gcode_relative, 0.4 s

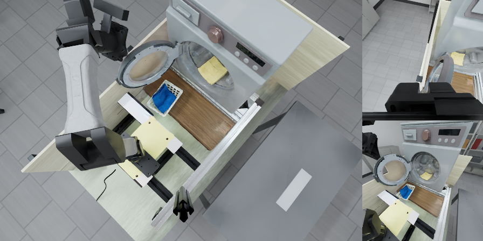R 231 224 307, 63 11 -77, 23 -97 5, 0. Camera 87 -161 928, 16 14 -98, 67 -74 0

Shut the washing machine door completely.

G91 G1 X-13.6 Y-42.3 Z-0.3 A0.8 B-1.9 C-1.5 S0.0
